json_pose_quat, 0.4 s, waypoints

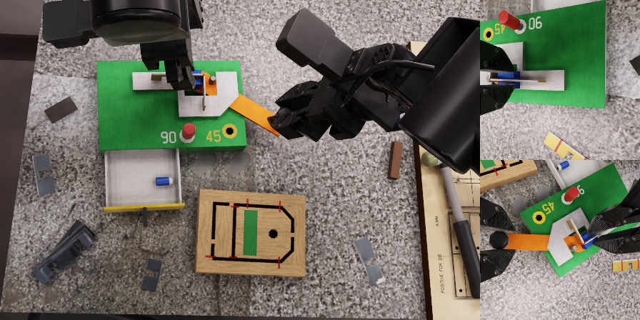R 451 -56 93, 5 34 -94, 99 -16 -1, 23. L 463 92 76, 9 -24 -97, 93 38 -1, 15. Camera 142 55 866, 28 -9 -96, 30 -94 18
{"right": {"position": [0.451, -0.056, 0.093], "rotation": [0.115, -0.751, -0.637, -0.131], "gripper": 0.023}, "left": {"position": [0.463, 0.092, 0.076], "rotation": [0.105, 0.554, 0.823, -0.074], "gripper": 0.015}}

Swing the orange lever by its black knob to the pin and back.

{"right": {"position": [0.497, -0.056, 0.093], "rotation": [0.114, -0.754, -0.633, -0.133], "gripper": 0.009}, "left": {"rotation": [0.107, 0.553, 0.823, -0.072]}}
